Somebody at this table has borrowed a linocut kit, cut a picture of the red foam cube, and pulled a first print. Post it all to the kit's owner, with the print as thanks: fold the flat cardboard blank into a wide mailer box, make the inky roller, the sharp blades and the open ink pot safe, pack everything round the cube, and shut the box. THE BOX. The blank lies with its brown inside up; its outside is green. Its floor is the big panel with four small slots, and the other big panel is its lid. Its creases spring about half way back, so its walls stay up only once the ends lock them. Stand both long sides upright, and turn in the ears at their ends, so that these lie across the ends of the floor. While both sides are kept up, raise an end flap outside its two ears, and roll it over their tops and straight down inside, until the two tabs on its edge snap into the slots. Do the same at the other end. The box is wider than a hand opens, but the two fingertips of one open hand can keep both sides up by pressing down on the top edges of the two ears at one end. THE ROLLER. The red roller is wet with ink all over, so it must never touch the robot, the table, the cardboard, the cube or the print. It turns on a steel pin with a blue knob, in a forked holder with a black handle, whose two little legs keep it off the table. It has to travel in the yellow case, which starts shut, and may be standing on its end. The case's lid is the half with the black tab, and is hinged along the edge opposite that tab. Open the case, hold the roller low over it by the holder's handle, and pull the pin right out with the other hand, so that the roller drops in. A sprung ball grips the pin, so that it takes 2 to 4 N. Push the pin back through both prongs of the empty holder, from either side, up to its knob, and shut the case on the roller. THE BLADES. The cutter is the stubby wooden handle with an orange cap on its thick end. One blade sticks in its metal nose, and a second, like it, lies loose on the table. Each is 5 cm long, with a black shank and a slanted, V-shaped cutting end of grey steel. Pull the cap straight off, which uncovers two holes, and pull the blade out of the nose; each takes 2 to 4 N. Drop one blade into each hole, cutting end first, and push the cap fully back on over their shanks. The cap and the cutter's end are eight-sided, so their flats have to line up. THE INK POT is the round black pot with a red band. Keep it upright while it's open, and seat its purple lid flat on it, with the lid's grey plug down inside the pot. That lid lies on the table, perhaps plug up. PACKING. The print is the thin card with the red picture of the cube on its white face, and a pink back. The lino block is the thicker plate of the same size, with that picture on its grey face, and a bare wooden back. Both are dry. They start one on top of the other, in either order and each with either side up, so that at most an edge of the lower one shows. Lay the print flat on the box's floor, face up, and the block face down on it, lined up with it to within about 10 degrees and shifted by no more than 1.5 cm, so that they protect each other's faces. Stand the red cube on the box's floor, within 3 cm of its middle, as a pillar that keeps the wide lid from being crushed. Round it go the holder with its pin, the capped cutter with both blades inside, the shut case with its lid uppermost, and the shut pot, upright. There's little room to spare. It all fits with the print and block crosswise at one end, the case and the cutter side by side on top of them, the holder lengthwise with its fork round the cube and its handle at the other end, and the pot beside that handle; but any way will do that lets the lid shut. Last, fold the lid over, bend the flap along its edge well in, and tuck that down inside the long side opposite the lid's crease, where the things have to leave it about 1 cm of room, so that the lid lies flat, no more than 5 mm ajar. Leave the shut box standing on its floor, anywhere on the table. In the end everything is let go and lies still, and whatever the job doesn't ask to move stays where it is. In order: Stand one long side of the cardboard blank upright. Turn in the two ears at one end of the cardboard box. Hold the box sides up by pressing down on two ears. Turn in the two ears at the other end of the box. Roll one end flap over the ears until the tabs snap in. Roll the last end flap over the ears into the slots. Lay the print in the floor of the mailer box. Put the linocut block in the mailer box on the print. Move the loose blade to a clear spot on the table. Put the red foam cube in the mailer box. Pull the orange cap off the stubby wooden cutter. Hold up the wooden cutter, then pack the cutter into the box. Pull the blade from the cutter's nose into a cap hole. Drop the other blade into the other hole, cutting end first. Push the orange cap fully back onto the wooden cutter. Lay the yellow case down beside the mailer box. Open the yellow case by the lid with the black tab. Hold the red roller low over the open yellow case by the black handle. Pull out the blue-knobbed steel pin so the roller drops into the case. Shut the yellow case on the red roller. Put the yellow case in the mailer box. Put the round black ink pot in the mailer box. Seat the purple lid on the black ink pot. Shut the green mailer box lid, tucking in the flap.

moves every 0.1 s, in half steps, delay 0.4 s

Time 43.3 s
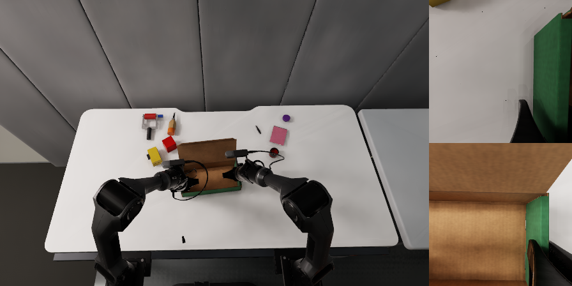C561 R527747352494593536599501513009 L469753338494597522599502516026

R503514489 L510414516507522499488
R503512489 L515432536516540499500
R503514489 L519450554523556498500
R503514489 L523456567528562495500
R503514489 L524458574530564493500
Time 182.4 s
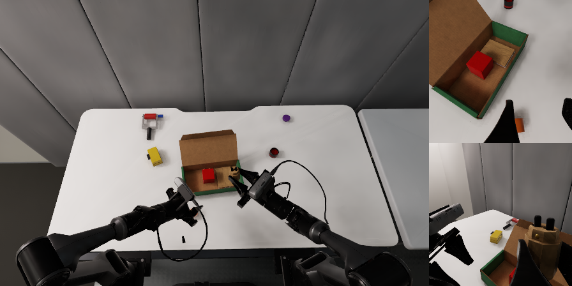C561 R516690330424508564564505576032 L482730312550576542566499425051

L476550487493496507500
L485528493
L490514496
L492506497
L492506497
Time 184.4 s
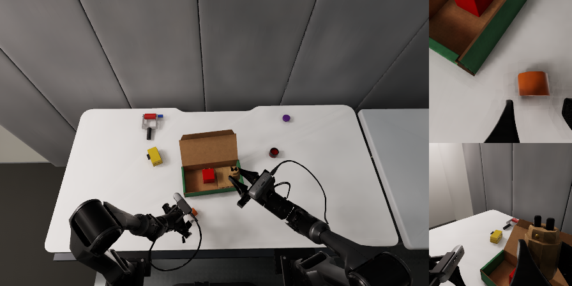C561 R516690330424508564564505576032 L477754308540584536567500426051

L520508514
L518506513
L517504512
L515500510
L514496509
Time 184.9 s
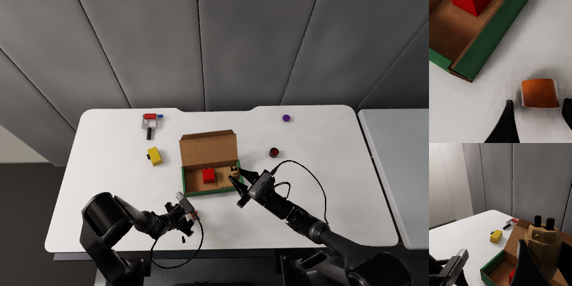C561 R516690330424508564564505576032 L478756310540584536567500425051

L511496509
L510494507
L511494506
L511494506
L510496504
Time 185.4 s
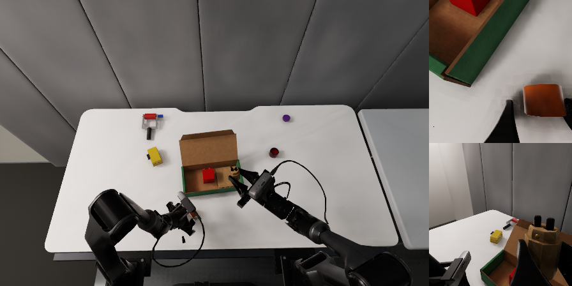C561 R516690330424508564564505576032 L479757310540584537567500425051

L506498503
L504498501
hold
hold
L500500500499500501468
L500500500499500501468
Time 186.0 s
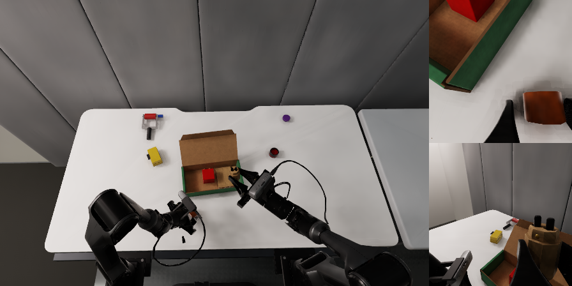C561 R516690330424508564564505576032 L480757311542583537566500425051

L499500499499500501481
L497502497499500501489
L499502499500500500489
L497500497500500500489
L499500499
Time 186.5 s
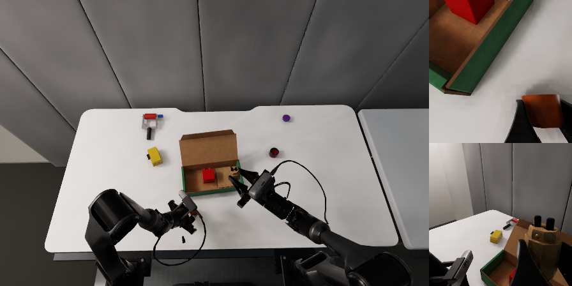C561 R516690330424508564564505576032 L480757312542583537566500425031

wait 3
L499466499490478487490
L500432500482456473490
L504410499474442461490
L506406500470436457490
L510410502465438456490
L517410506464438454490
L522406512463442453490
L525404512460442450490
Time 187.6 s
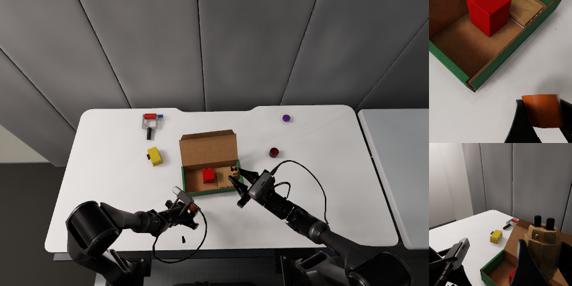C561 R516690330424508564564505576032 L482743312546579541582481446031

L525404512458446448490
L524406510456448448490
L522406512453450448490
L522406512451452450490
L524404513449454450490
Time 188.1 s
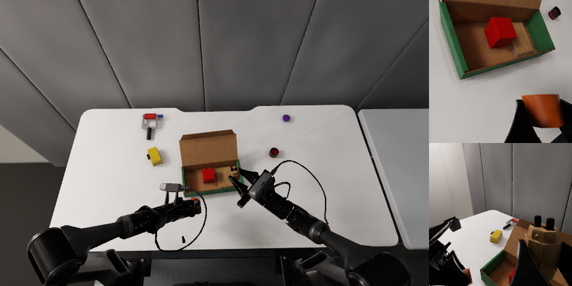C561 R516690330424508564564505576032 L488722314554573542581442496031

L521402513449454450490
L521400513446458450490
L522398512443460450490
L524396510441464451490
L522396509440466452490
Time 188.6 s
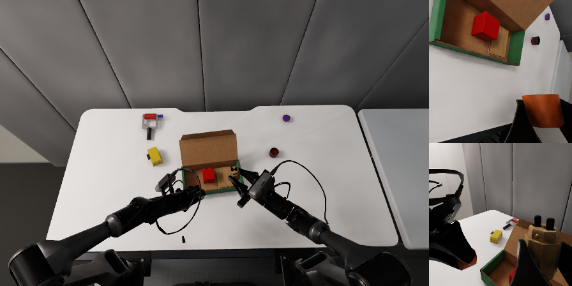C561 R516690330424508564564505576032 L494705316563567539555426538031

L525394509437470452490
L527394510434472452490
L541406516430478456490
L556422524427484462490
L569454528421490470490
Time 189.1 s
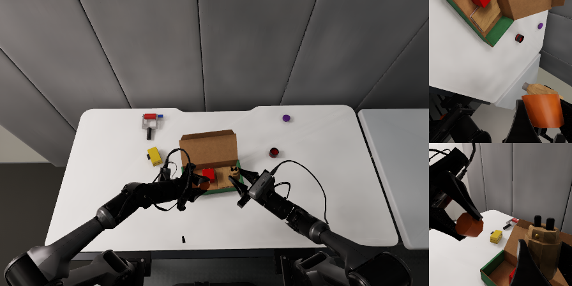C561 R516690330424508564564505576032 L499681320576557531512441580031

L576478532418494476490
L570496529424498482490
L565502527431500486490
L546500519448502489490
L535498513463502491490
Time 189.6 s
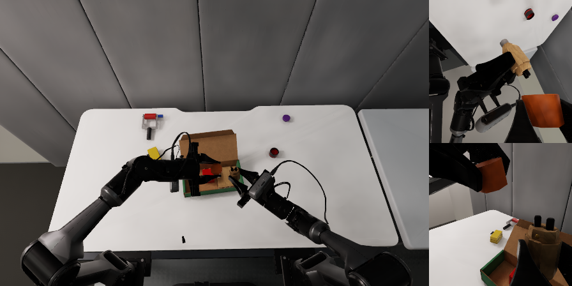C561 R516690330424508564564505576032 L510670326585551514494482598031

L518508507480500494490
L510520504490500496490
L504516501494500497490
L501512501
L500504503
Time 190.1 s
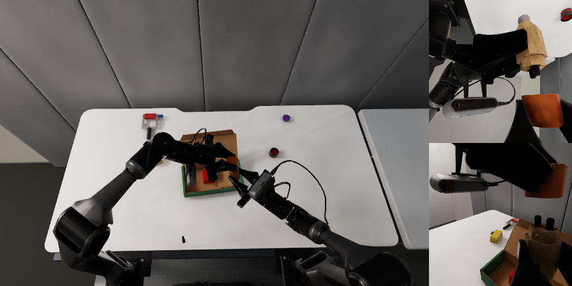C561 R516690330424508564564505576032 L519672331588548499492517598031

L501502504
L500502506
L500502503
L500500503
hold
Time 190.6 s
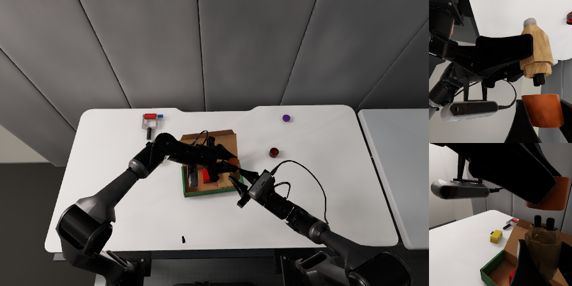C561 R516690330424508564564505576032 L519674331588548497493519598031

hold
hold
hold
hold
L500506500
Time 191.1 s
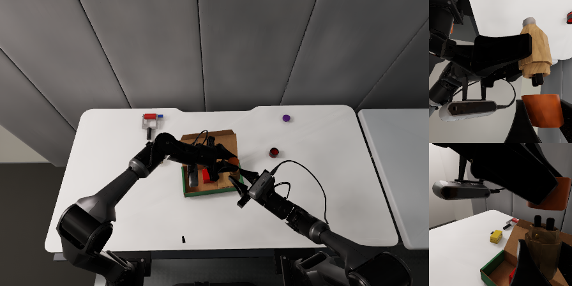C561 R516690330424508564564505576032 L519674331588547497492520598031

L501512499501500499490
L501512499
L501512499
L504514499
L504512499
L503508497
L503506497501500499490
L504504496
